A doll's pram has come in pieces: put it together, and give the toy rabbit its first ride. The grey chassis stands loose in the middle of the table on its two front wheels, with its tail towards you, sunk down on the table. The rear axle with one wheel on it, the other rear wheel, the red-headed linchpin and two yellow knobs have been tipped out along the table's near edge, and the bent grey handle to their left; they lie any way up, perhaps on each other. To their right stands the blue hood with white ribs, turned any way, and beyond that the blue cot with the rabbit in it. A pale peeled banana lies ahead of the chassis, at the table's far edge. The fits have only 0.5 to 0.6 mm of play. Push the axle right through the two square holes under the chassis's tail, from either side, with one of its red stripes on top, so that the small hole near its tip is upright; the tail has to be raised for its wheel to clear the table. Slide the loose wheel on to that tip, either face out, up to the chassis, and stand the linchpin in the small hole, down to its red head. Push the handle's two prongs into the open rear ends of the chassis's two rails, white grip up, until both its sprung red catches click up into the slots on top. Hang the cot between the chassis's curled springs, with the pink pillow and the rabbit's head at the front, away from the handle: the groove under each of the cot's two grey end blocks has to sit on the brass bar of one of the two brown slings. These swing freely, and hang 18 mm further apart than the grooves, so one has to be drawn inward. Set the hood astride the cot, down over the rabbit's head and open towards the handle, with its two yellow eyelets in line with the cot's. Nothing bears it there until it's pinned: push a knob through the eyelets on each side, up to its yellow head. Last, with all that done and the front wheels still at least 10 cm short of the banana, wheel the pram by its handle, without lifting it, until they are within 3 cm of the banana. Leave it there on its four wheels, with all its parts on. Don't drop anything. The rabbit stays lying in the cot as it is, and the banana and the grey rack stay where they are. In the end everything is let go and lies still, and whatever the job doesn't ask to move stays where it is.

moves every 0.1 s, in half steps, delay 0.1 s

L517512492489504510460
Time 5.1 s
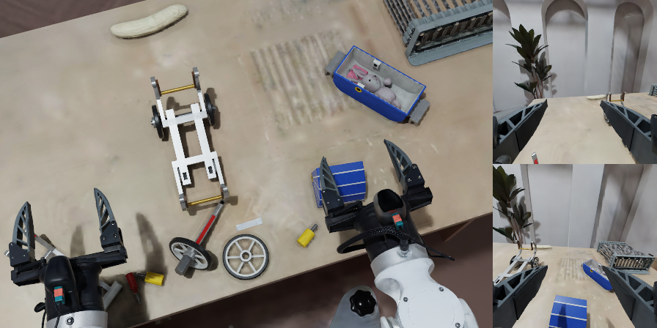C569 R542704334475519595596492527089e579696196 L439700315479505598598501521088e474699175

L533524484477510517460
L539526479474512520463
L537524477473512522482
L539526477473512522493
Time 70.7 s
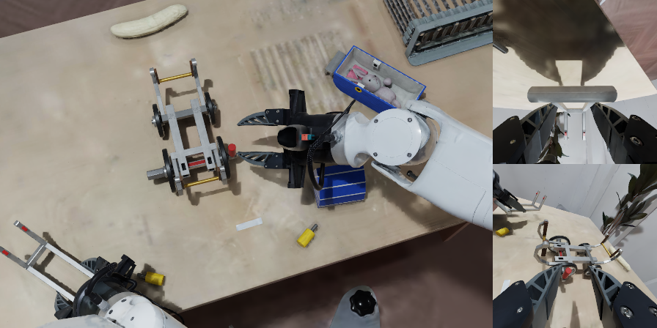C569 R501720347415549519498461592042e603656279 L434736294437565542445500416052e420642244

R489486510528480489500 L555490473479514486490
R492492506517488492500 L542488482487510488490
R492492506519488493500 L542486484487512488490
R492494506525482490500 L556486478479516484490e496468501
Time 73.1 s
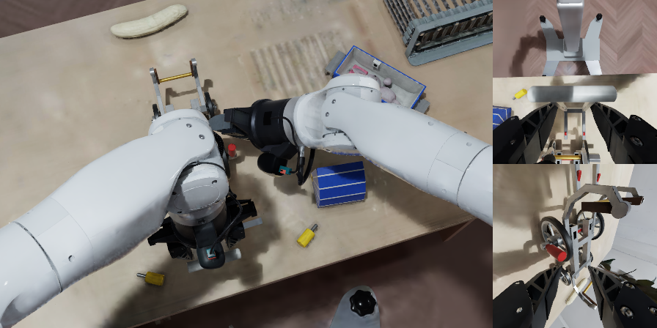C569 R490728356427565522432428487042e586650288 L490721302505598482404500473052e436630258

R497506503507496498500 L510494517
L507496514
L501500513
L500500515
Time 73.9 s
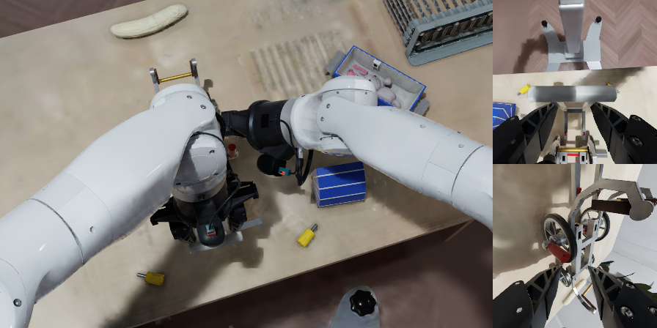C569 R490729357427565523431429482042e585651289 L490721308506598479403501474052e442627262

hold
hold
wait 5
R488510505
R477516510
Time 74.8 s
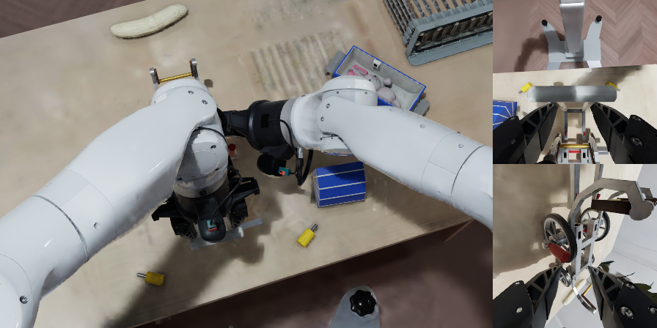C569 R489729357427565523431430482042e584651289 L491720309506598479403501474052e443627262

R478520506500500500500
R484520504
R487520503
R487516501
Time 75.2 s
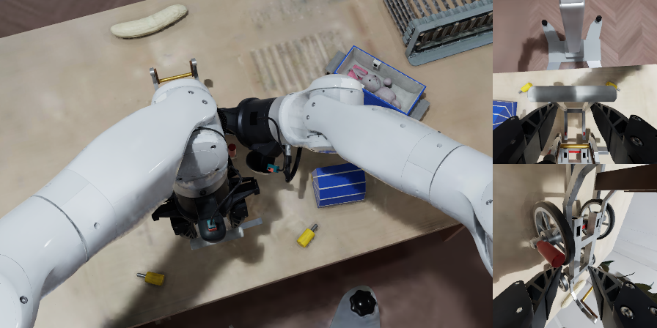C569 R485731359427564523432429482042e578653289 L491720309506598479403501474052e443627262

R490516499
R496512499
R494512498
R492512500
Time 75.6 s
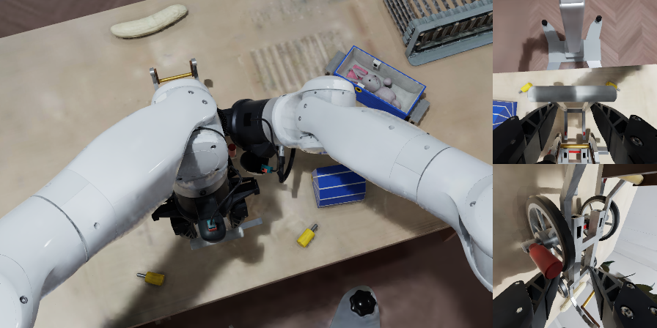C569 R483733360427564523432429482042e575654289 L491720309506598479403501474052e443627262

R490514499
R496510499501500498466
R501506498501502498466
R501504496498500499480
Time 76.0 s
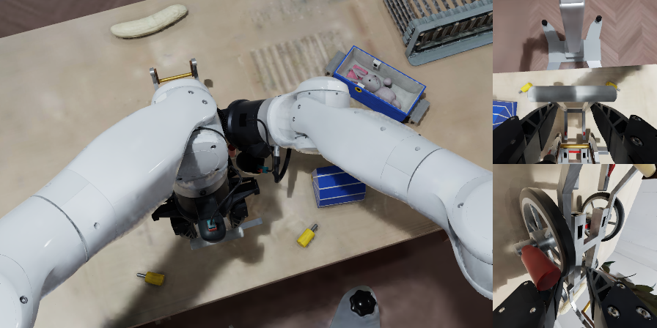C569 R482735360428565524431430481024e572655289 L491720309506598479403501474052e443627262

R501502498498500499490
R500502500500500500490
R501504498500500500489
hold
